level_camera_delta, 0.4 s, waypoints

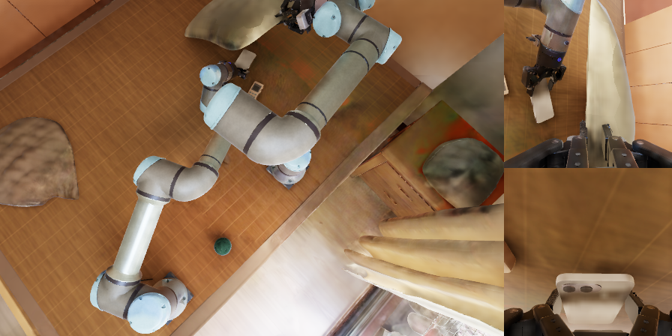R -58 1106 778, 34 70 62, -88 0 47, 72. L 98 768 740, -68 63 37, -44 -76 48, 17. Camera 1141, 0 97 25, 100 0 0

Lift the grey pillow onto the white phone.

R509531517500500500459 L500500500500500500483
